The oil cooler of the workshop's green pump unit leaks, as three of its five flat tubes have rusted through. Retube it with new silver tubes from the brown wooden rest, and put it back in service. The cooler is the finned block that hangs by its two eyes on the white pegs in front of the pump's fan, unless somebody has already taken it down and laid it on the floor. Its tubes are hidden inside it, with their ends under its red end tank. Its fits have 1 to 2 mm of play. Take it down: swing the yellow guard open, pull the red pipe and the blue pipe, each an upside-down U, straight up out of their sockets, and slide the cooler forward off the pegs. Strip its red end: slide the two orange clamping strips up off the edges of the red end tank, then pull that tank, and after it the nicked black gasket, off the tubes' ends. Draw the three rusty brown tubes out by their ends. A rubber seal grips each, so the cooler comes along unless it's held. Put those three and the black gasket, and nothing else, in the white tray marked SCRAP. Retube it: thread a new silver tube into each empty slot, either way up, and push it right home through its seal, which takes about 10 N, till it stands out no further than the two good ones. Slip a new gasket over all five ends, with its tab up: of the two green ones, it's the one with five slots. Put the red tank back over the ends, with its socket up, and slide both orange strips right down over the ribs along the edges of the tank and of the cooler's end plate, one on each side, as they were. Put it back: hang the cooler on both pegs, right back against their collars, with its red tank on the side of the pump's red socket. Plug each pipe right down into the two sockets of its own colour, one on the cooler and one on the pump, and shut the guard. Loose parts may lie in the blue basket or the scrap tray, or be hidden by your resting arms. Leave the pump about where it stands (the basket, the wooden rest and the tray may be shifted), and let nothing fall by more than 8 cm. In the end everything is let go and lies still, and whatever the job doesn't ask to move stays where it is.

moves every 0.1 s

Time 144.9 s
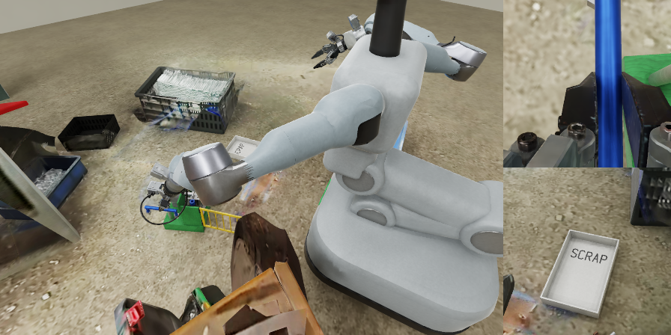C545 R568644556419558505506499600102e693614489 L407725407450586507514500599013e483603340

L494513490499501500490
L494512491
L495510492
L495510492
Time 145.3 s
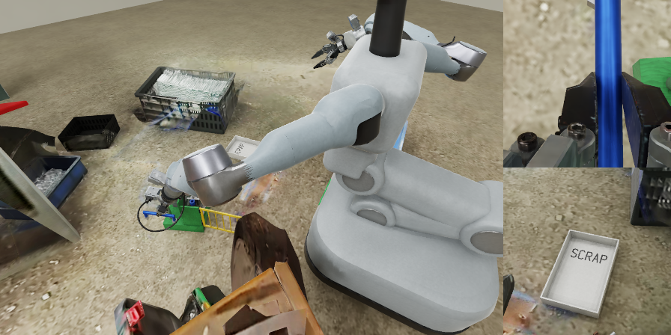C545 R568644556419558505506499600102e693614489 L405729404450586507515501599013e483605341

L494512493500501500490
L494514491
L494513490499501500490
L494513491
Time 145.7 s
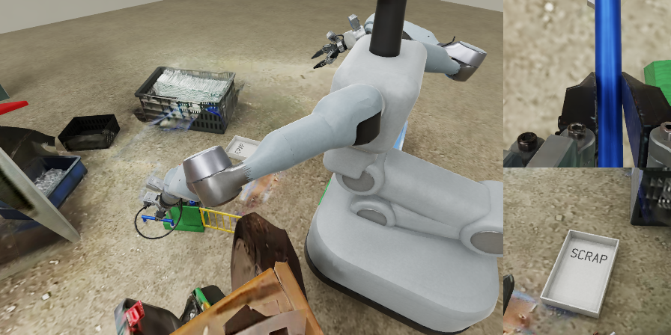C545 R568644556419558505506499600102e693614489 L403734402450586507516501599013e482607342

L494513491
L494513491500501500490
L495510492
L495511492
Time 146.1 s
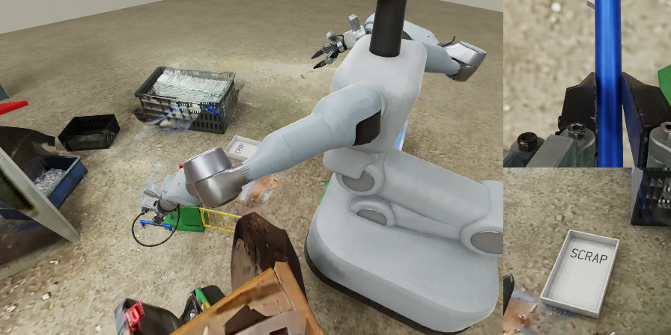C545 R568644556419558505506499600102e693614489 L401739399450586508517500599013e482609343

L496513494499501500490
L496514492
L495514492
L495514492500501500490
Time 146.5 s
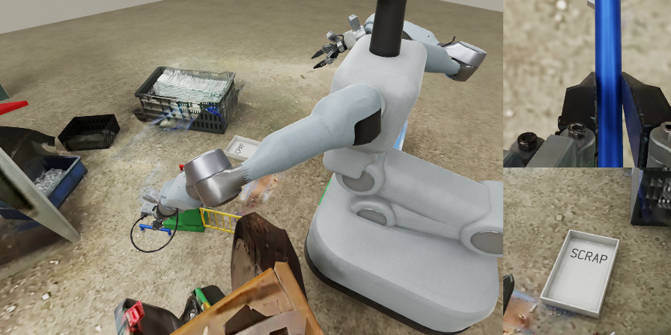C545 R568644556419558505506499600102e693614489 L400743397451587508518501598013e482612345

L495514492
L495514490
L496511493499501501490
L497512495
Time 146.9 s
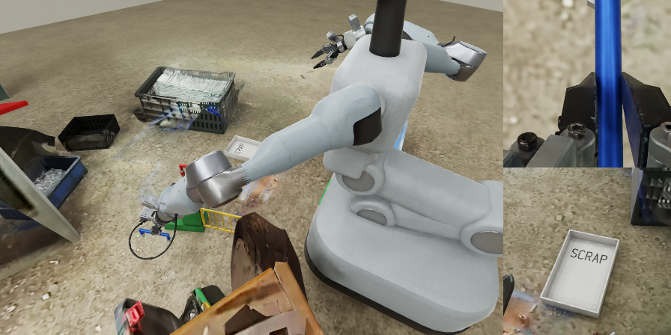C545 R568644556419558505506499600102e693614489 L398748395450586509519501598013e482615348

L497514495
L497515495
L496515494499501500490
L496514495
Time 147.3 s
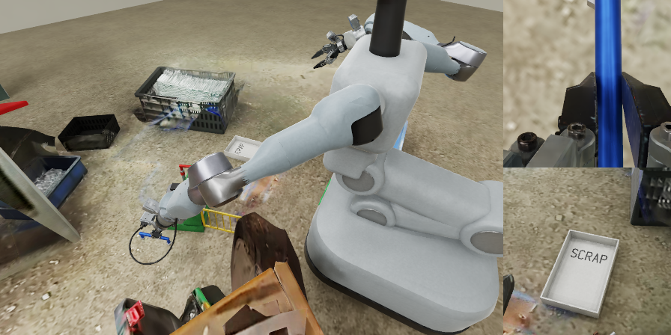C545 R568644556419558505506499600102e693614489 L397754394450586510521501598013e482619351

L497513494
L498512495
L498511496
L498507497
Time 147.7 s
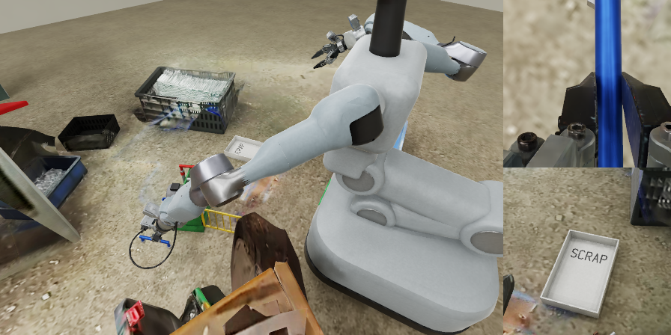C545 R568644556419558505506499600102e693614489 L397758393451586509521501598013e483622353

L498506497500501500490
L499507499
L500508498
L500508498
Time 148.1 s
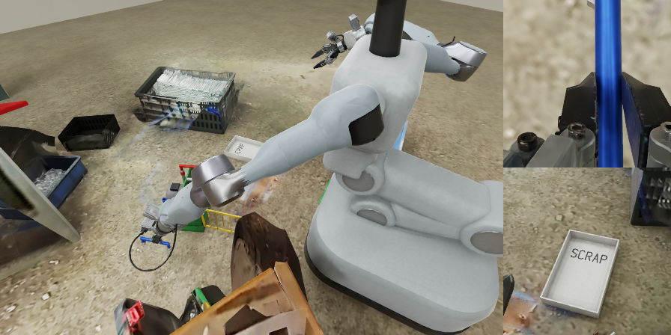C545 R568644556419558505506499600102e693614489 L396761393451586510522501598013e483624355

L499506498
L499506499
L499506499
L499505499
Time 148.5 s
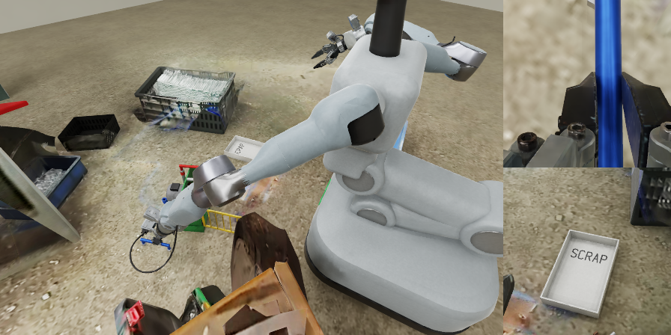C545 R568644556419558505506499600102e693614489 L396763392451586510522501598013e483626356

L499505499
L500505500
L500505500
L499503499
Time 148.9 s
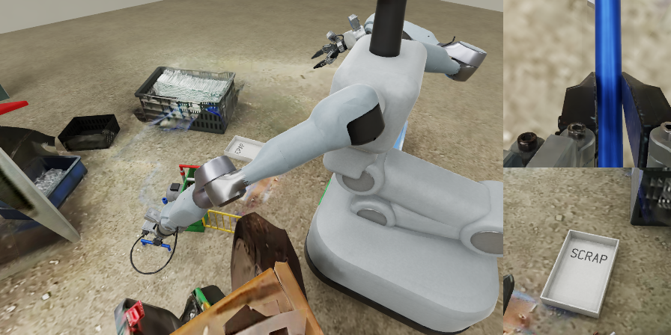C545 R568644556419558505506499600102e693614489 L396765392451586510522501598013e484628358

L499503499
L500504500
L501505501
L500505500
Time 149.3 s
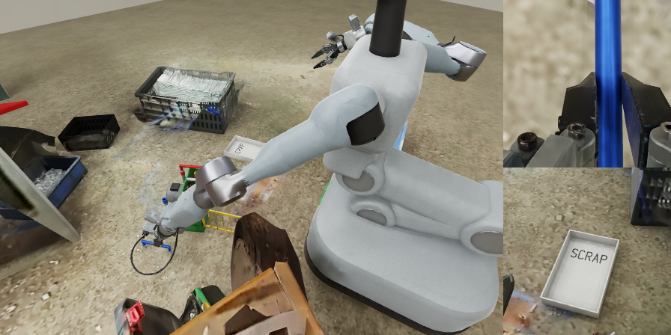C545 R568644556419558505506499600102e693614489 L396766392451586510522501598013e484629359

L499504500
L499503500500500500520
L500502500500500500520
L501501500500500500517
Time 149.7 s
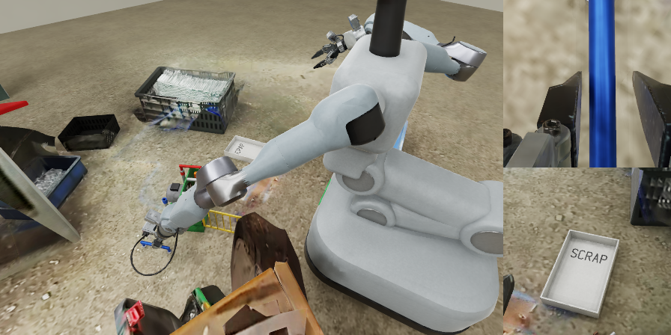C545 R568644556419558505506499600102e693614489 L396767392451586510522501598029e484630359

L501501500500500500505
hold
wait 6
L503494499
L505489499
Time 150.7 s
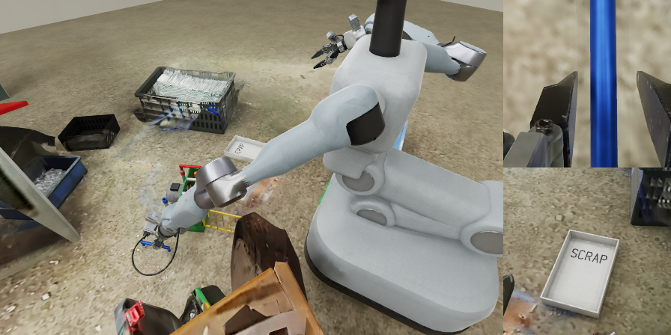C545 R568644556419558505506499600102e693614489 L397766392451586510522502598032e484629358

L505485499
L506486501
L507486501
L507486500
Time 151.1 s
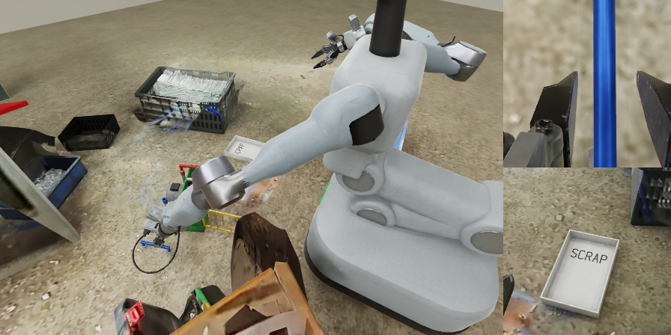C545 R568644556419558505506499600102e693614489 L399761391451586510521502598032e483623352

L505489500
L503489501
L501486501
L499484501500499500500
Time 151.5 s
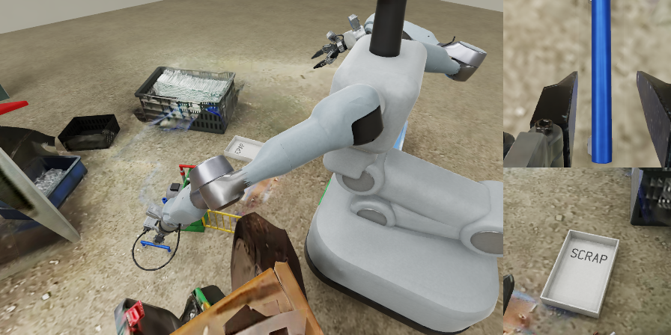C545 R568644556419558505506499600102e693614489 L400756391450586509521502598032e483619348

L500484501
L501484502
L500484501
L500484501
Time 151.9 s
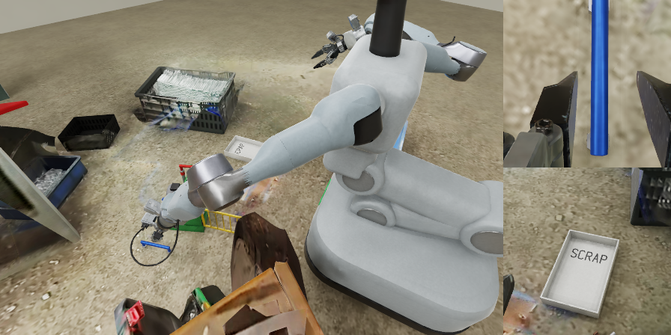C545 R568644556419558505506499600102e693614489 L400750391451586509520501598032e483615345

L500487501
L502488504
L503488506500499500500
L504487508
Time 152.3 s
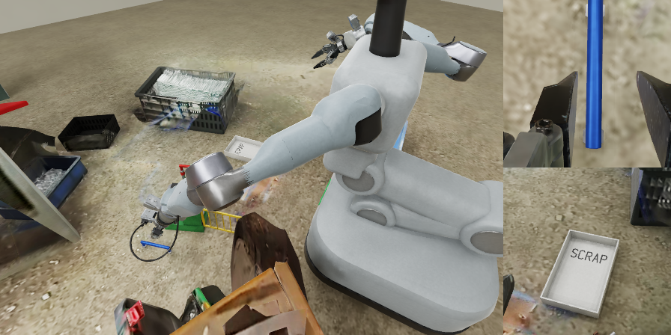C545 R568644556419558505506499600102e693614489 L401745392450586508520502598032e483612343

L503486509
L503485508
L503485508
L503486508500499500500
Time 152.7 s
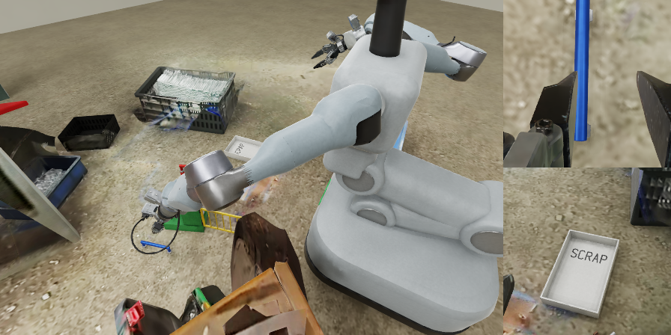C545 R568644556419558505506499600102e693614489 L402741395450586508519502598032e483609342

L503489508
L504490509
L504490509
L504489511
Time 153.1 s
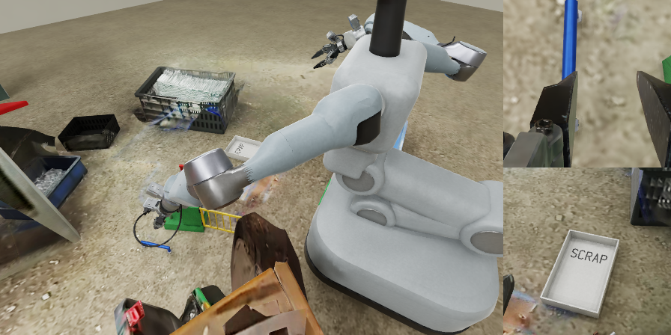C545 R568644556419558505506499600102e693614489 L404737398450586508518502598032e483607341

L504489512
L505489512501499500500
L505489512
L504488512
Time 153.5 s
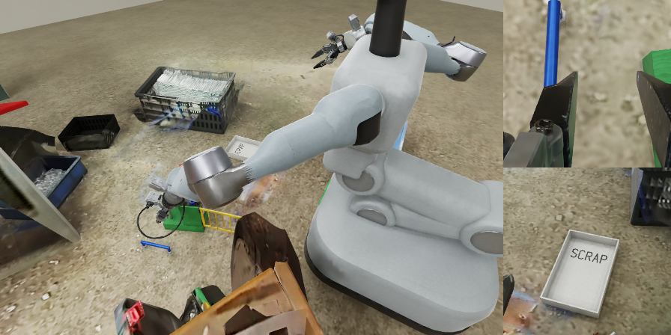C545 R568644556419558505506499600102e693614489 L406733403450587508518501598032e483606341

L503490509
L503491509
L504491510500499500500
L504490513
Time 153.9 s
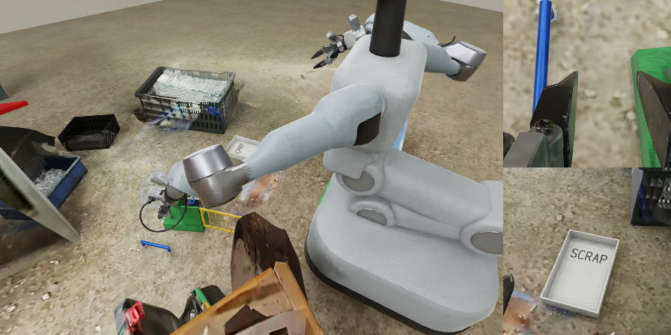C545 R568644556419558505506499600102e693614489 L408730405450587507517502599032e483605341

L505490515
L505490514
L505490514500499500500
L505490514
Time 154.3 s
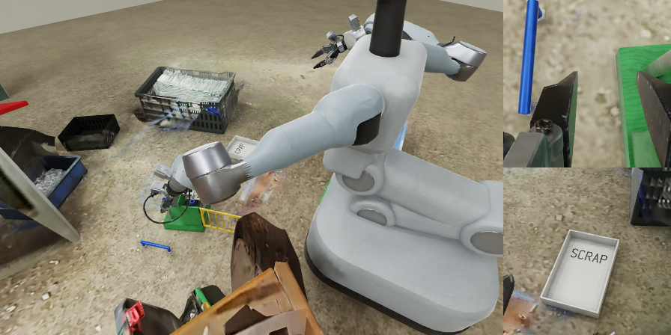C545 R568644556419558505506499600102e693614489 L410727410450587506515502599032e482604342

L504491513
L504492511
L504491513
L505490515
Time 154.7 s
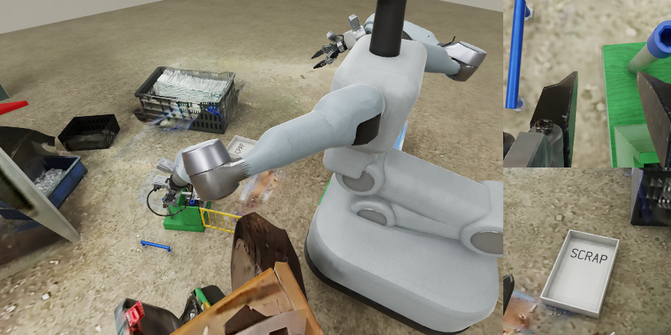C545 R568644556419558505506499600102e693614489 L412724414451587506515502599032e481603343

L505490514
L505490513501499501500
L505490514
L506491515
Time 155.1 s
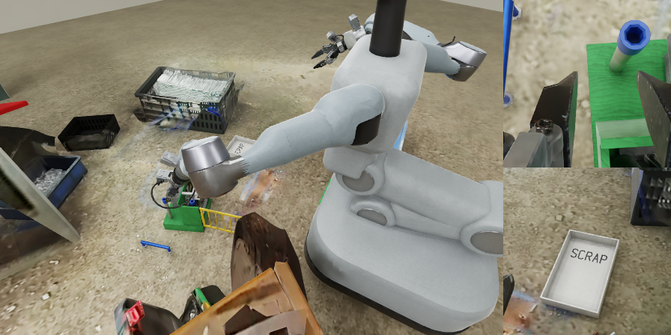C545 R568644556419558505506499600102e693614489 L414721419450586506514501599032e481602345

L504492512
L504492511
L504491512
L505490515500500500500
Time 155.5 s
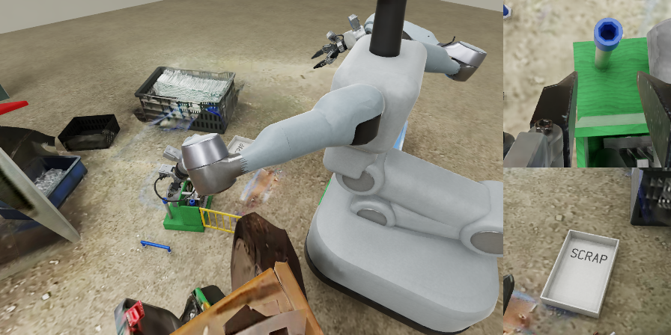C545 R568644556419558505506499600102e693614489 L416718423450586506514502599032e480602346

L505490514
L505490514
L505490513500499500500
L505490514
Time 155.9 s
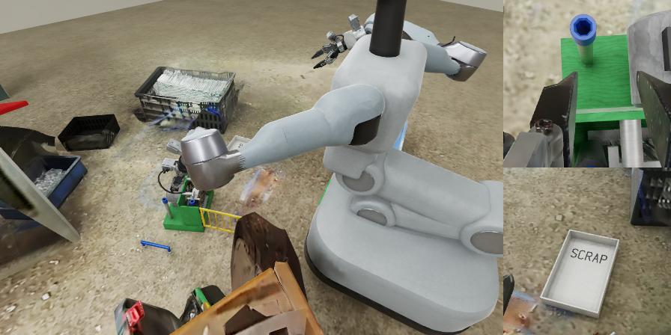C545 R568644556419558505506499600102e693614489 L419715428450587505513502599032e479601349

L504491513
L504493512
L505493513
L505492514
